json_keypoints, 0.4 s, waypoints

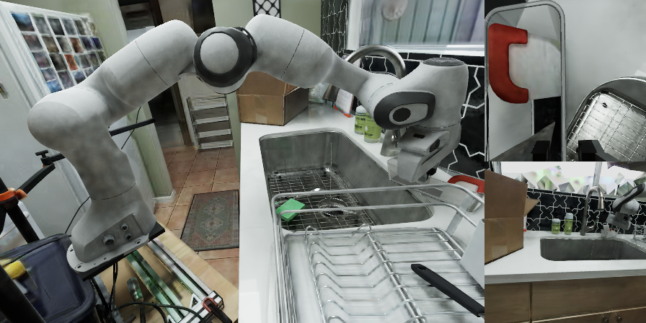R 586 -559 320, 18 -5 -98, -94 28 -18, 21. Camera -111 -625 677, 60 67 -44, 70 -71 -12
{"arm": {"points": [564.8, -552.7, 437.6, 605.3, -564.2, 323.4, 566.4, -552.8, 315.9]}}

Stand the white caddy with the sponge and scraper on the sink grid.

{"arm": {"points": [568.3, -554.0, 424.6, 610.0, -565.4, 310.6, 568.7, -553.8, 302.7]}}
